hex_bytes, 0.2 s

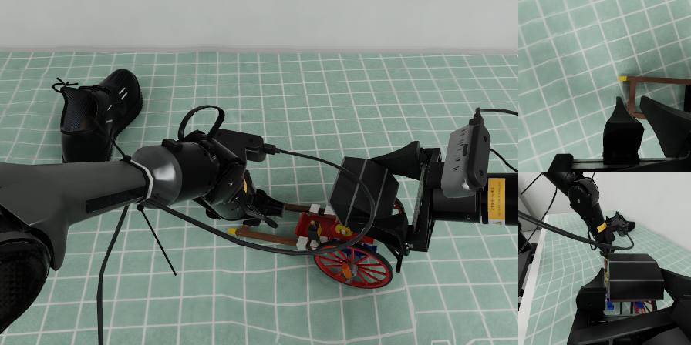R 141 420 309, -84 41 34, 37 -1 93, 92. L -23 541 362, 13 93 34, 97 -5 -26, 31. Camera 577, 0 77 63, 100 -1 0

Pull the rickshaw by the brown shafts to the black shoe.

7FB7FF7FF8008008000F08038007FB8068057FBB0E
